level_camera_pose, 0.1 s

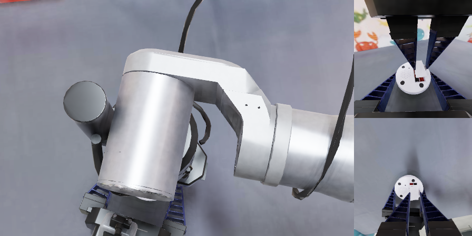R -25 684 48, 0 100 0, 98 0 -20, 28. L -45 714 47, 30 24 92, 95 -1 -31, 88. Camera 754, -1 98 18, 100 1 0
R494671262500600500598500480028 L489678262530524592595499469088

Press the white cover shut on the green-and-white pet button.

R493672262500600500598500479016 L489678262530524592595499469075
